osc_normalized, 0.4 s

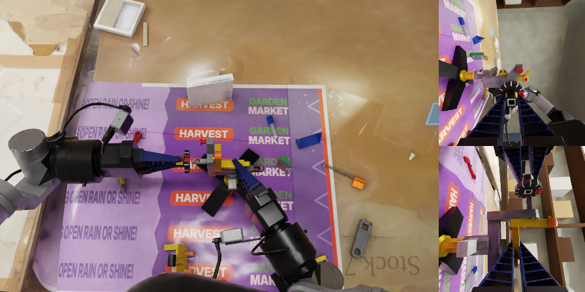R 375 11 151, 68 73 1, 0 -1 100, 11. L 350 123 177, 27 -96 0, -1 0 100, 22. Camera 153 -4 862, 34 7 -94, 21 -98 0

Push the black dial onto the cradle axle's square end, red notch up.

[0.000, 0.000, 0.000, 0.000, 0.000, 0.000, 1.00, 0.003, -0.048, 0.002, 0.013, -0.015, 0.031, 1.00]
